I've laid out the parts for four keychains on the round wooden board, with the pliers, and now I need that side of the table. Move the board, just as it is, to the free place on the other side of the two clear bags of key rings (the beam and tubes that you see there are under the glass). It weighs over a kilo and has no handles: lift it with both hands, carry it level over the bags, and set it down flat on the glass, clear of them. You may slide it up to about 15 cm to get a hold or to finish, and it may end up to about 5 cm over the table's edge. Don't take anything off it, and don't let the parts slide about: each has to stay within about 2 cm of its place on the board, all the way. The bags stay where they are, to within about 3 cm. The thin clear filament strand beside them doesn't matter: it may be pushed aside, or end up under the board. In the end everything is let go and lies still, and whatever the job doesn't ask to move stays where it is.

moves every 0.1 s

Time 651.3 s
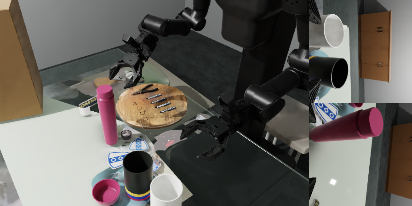C536 R454664503442559444430499571095e551621596 L519666410415528455452497588095e643623486

R503499496499498500500e498499502
R511497484498494501500e493497507
R523497470497489501500e486494514
R538500462495484500500e479490520
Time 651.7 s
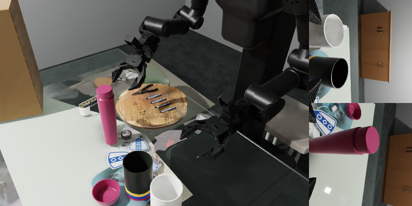C536 R461662494449556435422502563095e547620600 L519666410415528455452497588095e643623486

R551503462495481499500e473486526
R564513471496480495500e469480530
R573522485497480492500e465475533
R574533507500483488500e464468535
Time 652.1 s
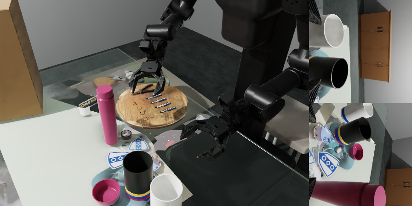C536 R489667482474553419409515539095e535611612 L519666410415528455452497588095e643623486

R570543532504488485500e464462535
R556549556507494484500e465456534
R541553577511499483500e467451532
R522553596516505485500e470448528
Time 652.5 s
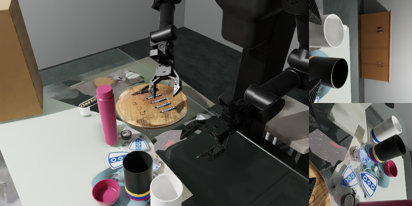C536 R510685505493563423414535537095e522594625 L519666410415528455452497588095e643623486

R503548610518511488500e474445524
R488540618519515491500e478445520
R477532621520517495500e483448516
R472520614519516498500e488453512
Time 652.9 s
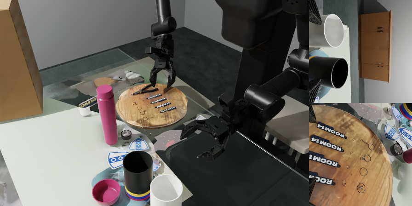C536 R507698544488579440428535561095e515576632 L519666410415528455452497588095e643623486

R472511600517514501500e491461508
R476504578513511502500e494470505
R486500548508506501500e497482503
R493499519503502501500e499492501
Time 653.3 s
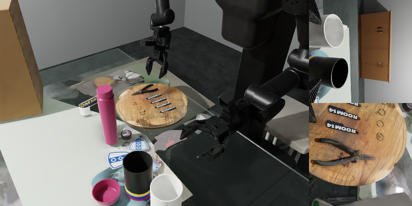C536 R498701576479589458439521576095e512563635 L519666410415528455452497588095e643623486

R499500505
hold
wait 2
L495501503501501500500e498501499
L482504514504503500500e493502495
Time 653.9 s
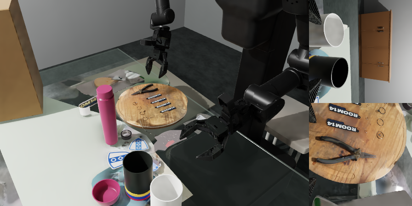C536 R498701577479589459439521577095e512563635 L518666411415529456453496588095e642623486

L463507530509506501500e485505490
L447509546512510500500e477506485
L437510563513513498500e471506481
L433509579514517496500e466505477
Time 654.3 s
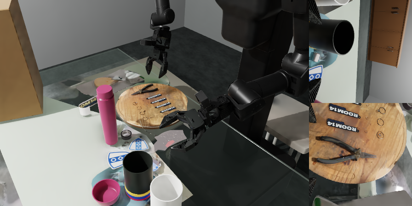C536 R498701577479589459439521577095e512563635 L500670428411536471463483591095e635625481

L436510594513521494500e462503474
L447510601510524491500e459500472
L464515606507527487500e458497471
L483519601504527484500e458494471
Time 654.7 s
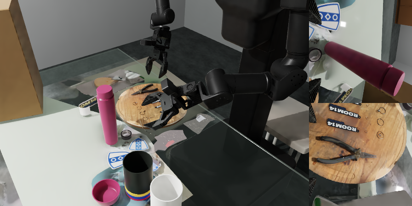C536 R498701577479589459439521577095e512563635 L480677470414551508491469595095e619625471

L503525590499527482500e459490471
L520530573495527481500e462488472
L534533552492524481500e466486474
L541533530490521481500e470485477
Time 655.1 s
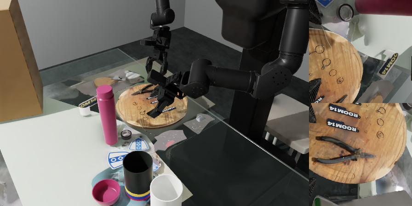C536 R498701577479589459439521577095e512563635 L491691504444575535520471594095e603620459

L543531514490518483500e474485480
L538524500490514486500e480487483
L531519493491510489500e486490488
L517510493495506494500e491493493
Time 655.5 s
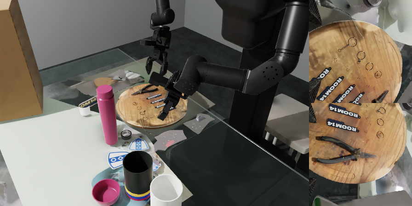C536 R498701577479589459439521577095e512563635 L505700506465588533532478592095e595616454

L507504496498503498500e496497496
L502502497
hold
hold
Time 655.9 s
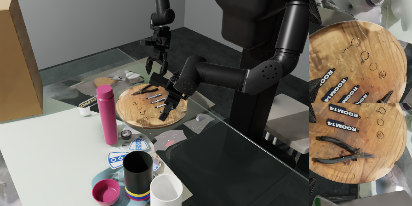C536 R498701577479589459439521577095e512564635 L506701505467588533533478592095e594615453

hold
R502511500500502500500 L495512498500506500500
R504522500500504500500 L489522496500513500500
R505531499500503500500 L490529494498510500500
R503533499 L494531496498505500500
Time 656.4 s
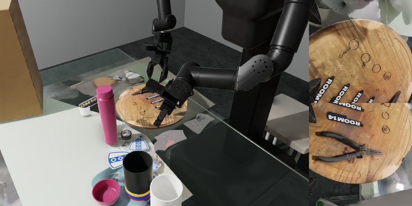C536 R499710577477589460442521579095e515571634 L503710504470588537545478587095e588612453

R502526497 L501527502
R500519495 L501519503
R500511495 L500510505
R502505495 L503506506
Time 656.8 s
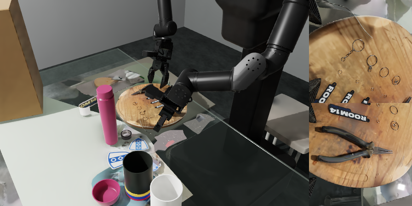C536 R500717576477589460442521579095e517578632 L503716505471589537545479587095e585612457

R505503496 L505505505
R507504498 L506505504
R505503498 L504503504e499498497
R504501497 L504502505e497497498
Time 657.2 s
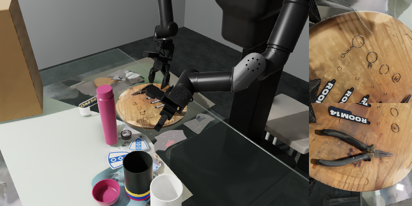C536 R501717575476588459442521579095e517580632 L504717507471588537545478587095e586613457

R504500493499500499500 L503500507501501499500
R504498488498499499500 L502498512503501500500
R503497486497499499500 L501496517504501500500
R502495482496499499500 L500494522505501500500
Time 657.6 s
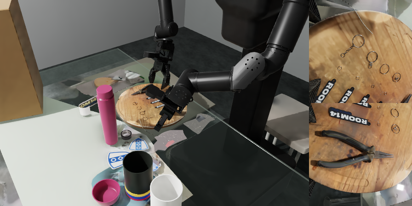C536 R501717575476588459442521579095e517580632 L504717507471588537545478586095e585612456

R500493482497499500500 L499491521504501501500
R499491482498499501500 L497489521503501502500
R498487482497500502500 L497485522503502502500
R495483482496500502500 L495480522503502502500
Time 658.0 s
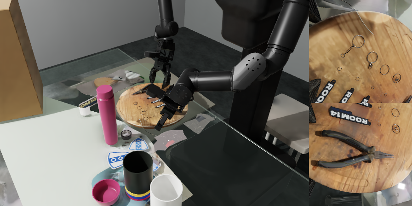C536 R502716575476589461442519579095e517579632 L504716506471589535545480587095e586612456

R495482483496499502500 L495478521504502502500
R496482485496499501500 L494478520504502502500
R497486487497500501500 L495482517504501502500
R496490489 L495486514503501502500
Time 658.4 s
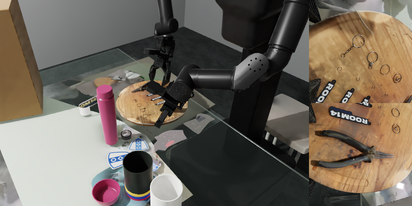C536 R502712575476589461442519579095e516575633 L504712506470589535545481587095e586612454

R497493489 L496490513503501501500e495496497
R496494489 L496491515503501501500e494496498
R496495488 L495492513502502502500
R496495488 L495492513503502502500
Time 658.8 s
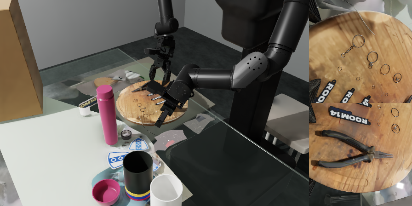C536 R502712575476589461442519579095e516575633 L504712507471589535545481587095e586611453

R496495488 L495492513503501502500
R496495488 L495492513503501501500
R496495488 L495492514503501501500
R496495488 L495492514503501501500
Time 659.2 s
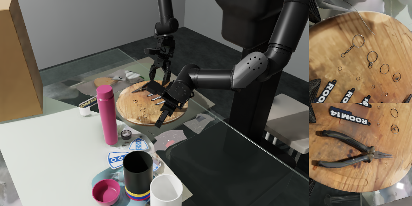C536 R502712575476589461442519579095e516575633 L504712506471589535545480587095e586611453

R496495488 L495492514503501502500
R496495488 L495492514503501502500
R496495488 L495492514503501502500
R496495489 L495492514503501501500
R496495489 L495492514503501501500
R496495488 L495492515503501501500
R496495488 L495492515503501502500
R496495489 L496492514503501501500
R496495489 L496492514503501501500
R497492485 L497488519503501501500
R497488481497499501500 L497485524504502502500
R497484480497499501500 L499480522505502502500
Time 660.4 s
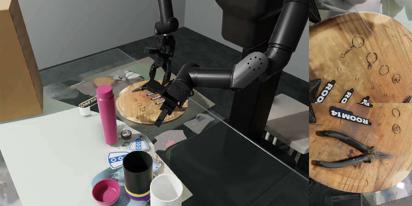C536 R502711575476589462442518579095e515574634 L504710506470589534545481587095e586611452

R498479478496499502500 L502477519505501501500
R500477473496498502500 L506475515504501501500
R502477471496498502500 L508475513504501502500
R505481466496497501500 L513480508505500501500
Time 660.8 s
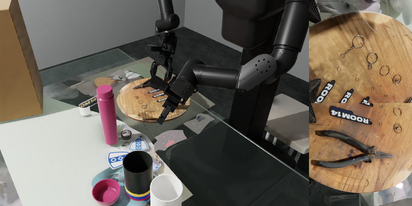C536 R504706572476590463440517579095e514571634 L507705503469589533544482588095e591610447

R507484462495496501500 L516483505505499501500
R508486457495496501500 L520487500505499501500
R511488454495496501500 L522489497505499501500
R512489451494496501500 L522492494504498500500
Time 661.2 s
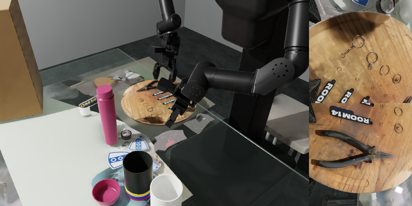C536 R509704563477590462436516575095e514573633 L515703494467589532540482590095e600610440

R512490451495496501500 L521492494504498501500
R512490451495496500500 L522492495505498501500
R512490451494496500500 L522492495505498501500
R512490452494496501500 L521492495504498501500
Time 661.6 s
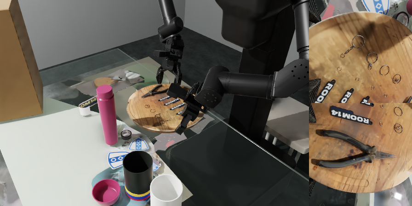C536 R515704551479590461432516572095e515579631 L524703483465589530535482592095e611607433

R513490452495496501500 L521492495504498501500
R514490452495496500500 L520492495505498501500
R514489451495496500500 L520492494505498502500
R514489452495496500500 L520492494504498502500
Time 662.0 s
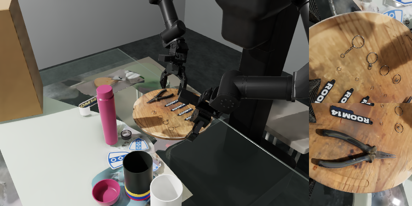C536 R520704540481590460429516568095e516586627 L533702473463589528530483594095e622603428

R515489452495496500500 L520493495504498501500
R515489453495496500500 L519493495505498501500
R516489453495496499500 L519493495505498501500
R518489453495496499500 L519493495504498501500
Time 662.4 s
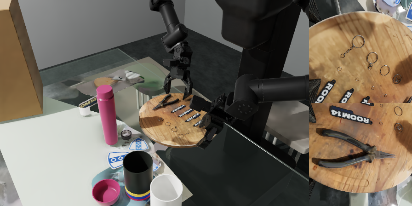C536 R525704530483590459426516565095e516592622 L541702463462589526525483595095e631598425

R518489453495496499500 L519493495504498502500
R518490454496496499500 L518493496505498502500
R519490455496496499500 L518494496505498502500
R519490455495496499500 L517493495504498502500
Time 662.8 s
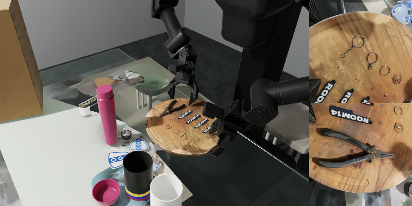C536 R531703517486590458422516561095e517601614 L552702451460589523519484597095e640591422

R520490455495496499500 L517493495504498502500
R520490455496496499500 L516494495504498502500
R520490455496496499500 L515495495504497502500
R521489455496496498500 L516495494504497502500
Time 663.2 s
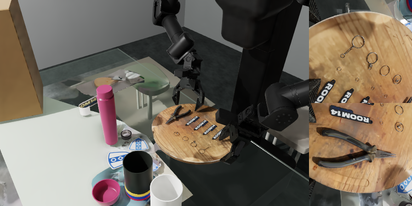C536 R536704507487590458419515557095e519607607 L559702443459589520515485598095e646585420

R522488454496495498500 L516495494504498502500
R522488454495495498500 L515496493504498502500
R523488454495496498500 L514496493504497502500
R525488455496496498500 L515496493504497502500
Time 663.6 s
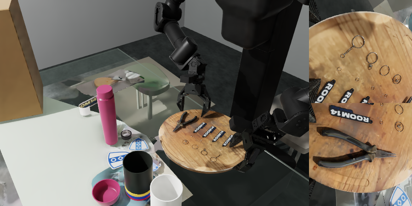C536 R542704494490590457416515552095e520613595 L570702431457589518509485598095e652578419

R525487454496495498500 L515496492504498502500
R525487454496495498500 L514497493504498502500
R525488455496495498500 L514497493504498502500
R526488455496495498500 L514497493504498502500
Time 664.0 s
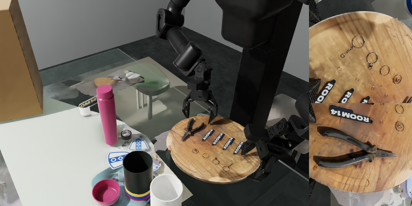C536 R548704482492590457413515548095e523616584 L579702421457589515504485599095e655573419

R526487456496495498500 L513497492503498502500
R526486456496495498500 L512498492503498503500
R527486456496495498500 L513498492503498503500
R526488460496496497500 L510499495503498502500
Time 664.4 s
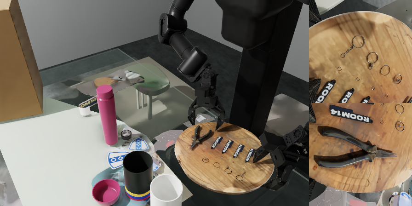C536 R553704472493590457411514544095e525618573 L587702412456589513499485599095e657570419

R524489464496496497500 L506501498504499502500
R520493471496497497500 L500504503504500503500
R518496475496497497500 L496507506503500503500
R515502481496498497500 L491513512503501503500
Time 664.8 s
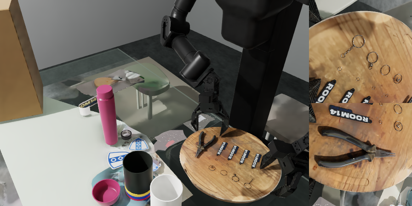C536 R556707465495590456410515541095e528619566 L593705406456589512496485599095e657571419

R514506484496499498500 L488516515503502503500
R514507486497499498500 L487517517503502503500
R515507487497499497500e504500488 L487517516503502503500
R515503486496499497500 L486513516503502504500
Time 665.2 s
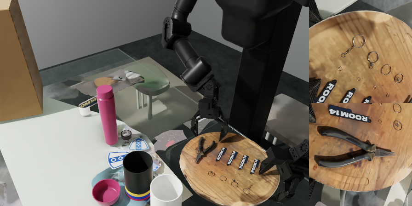C536 R556714465494590456410515541095e529619564 L593713407456589512496485599095e655578421

R514499485496498497500 L485509516503502504500
R515495484496498496500 L486505516505502503500
R515493485495498494500 L487504516507502503500
R517492488495499494500 L491503516507501503500
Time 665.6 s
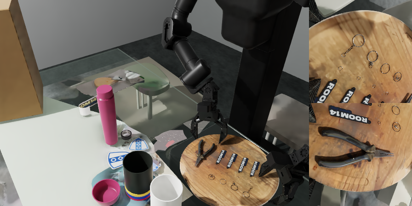C536 R557717464497589455410518541095e529619563 L594716407456589514496482598095e654581422

R517494493496499494500 L494502518507501503500
R517496497497499495500 L495502517505501502500
R516498500498499496500 L497503515504501501500
R512500502500498497500 L498503511503501501500
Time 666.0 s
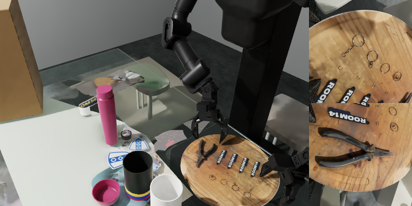C536 R558717464499588453411521540095e529619564 L595717407456588517496479598095e653582422

R508501504501498499500 L501503506502501500500
R506501502 L501502506
R504501504 L502501502500500499500
R501501505 L504501500
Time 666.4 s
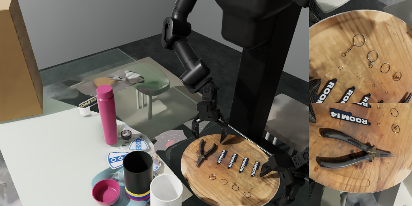C536 R559717465500588453411521540095e529619565 L595717408456588517496479598095e653582422

R500501506501500500500 L504501498
R498497506 L505496497
R498493506e491497503 L505492495
R498496505e492497501 L505494496
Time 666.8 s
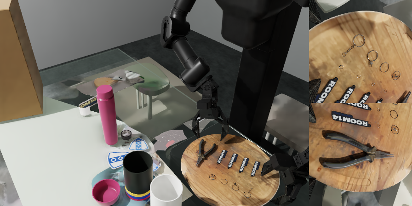C536 R559715466501588453411522540095e528619566 L595715407456588518496478597095e654581422

R497500503 L504498497
R498502503 L503500498
R498502503 L503500498
R498502503 L503500498
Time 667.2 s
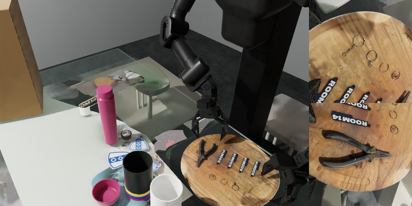C536 R559715466500588453411521540095e527618566 L595715407456588518497478597095e654580421

R498502503 L503500498
R499501502 L503501498
L502501498
L502501498
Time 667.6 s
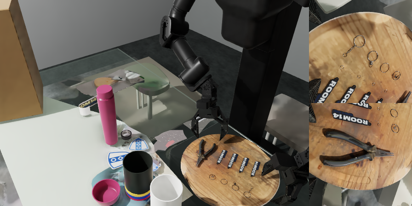C536 R558715466500588453411521540095e526618566 L596715407456588518496478598095e654580421

hold
hold
hold
R499485502 L501485499
R499470503 L501470498
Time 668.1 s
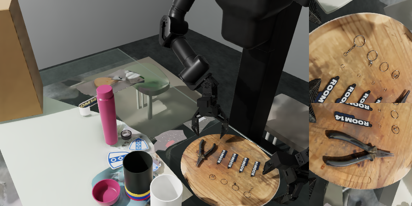C536 R559711468500589454411521540095e525618567 L597711407457588518496478598095e655577421

R497457499 L501457496
R496452498 L500452499
R497470497 L499470500
R498490497 L498490500
